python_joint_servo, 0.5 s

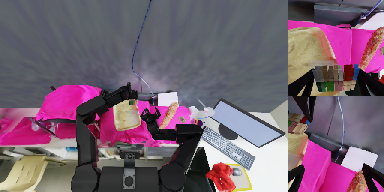R joints -70 35 93 -122 -16 -67 64, 484 -106 446, 97 12 -23, 20 -91 36, 98. L joints 98 -15 -93 70 121 51 -57, 599 32 451, 28 -27 -92, -2 -96 28, 72. Camera -74 -65 1305, 63 0 -77, 1 -100 1
right.servo_j([-1.222, 0.619, 1.623, -2.133, -0.278, -1.177, 1.111])
right.gripper.move(0.098)
left.servo_j([1.718, -0.266, -1.617, 1.215, 2.112, 0.891, -0.989])
left.gripper.move(0.072)

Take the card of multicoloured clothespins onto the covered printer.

right.servo_j([-1.267, 0.443, 1.687, -1.983, -0.170, -1.203, 1.196])
right.gripper.move(0.099)
left.servo_j([1.575, -0.137, -1.303, 1.215, 2.052, 1.248, -0.807])
left.gripper.move(0.058)
